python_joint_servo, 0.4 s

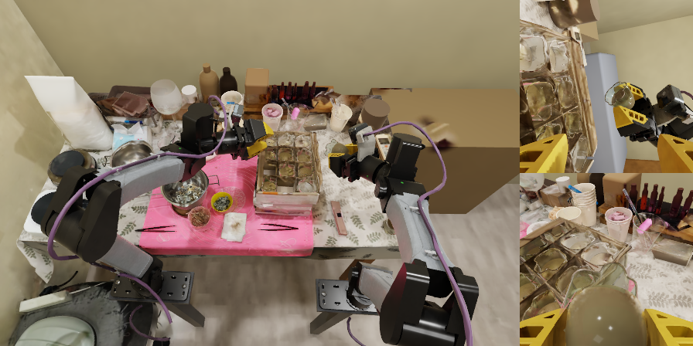R joints -9 61 37 -9 -44 -19, 317 -208 210, 71 58 -39, 61 -79 -7, 44. L joints -26 85 49 20 43 -68, 328 -14 243, 33 -92 -20, -12 -25 96, 55. Camera -171 -28 840, 55 3 -84, 5 -100 0
right.servo_j([-0.162, 1.064, 0.653, -0.160, -0.764, -0.338])
right.gripper.move(0.044)
left.servo_j([-0.448, 1.491, 0.864, 0.352, 0.756, -1.182])
left.gripper.move(0.055)

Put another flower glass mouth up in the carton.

right.servo_j([0.117, 1.224, 0.690, 0.512, -0.893, 0.003])
right.gripper.move(0.000)
left.servo_j([-0.531, 1.350, 0.770, 0.559, 0.642, -1.573])
left.gripper.move(0.054)
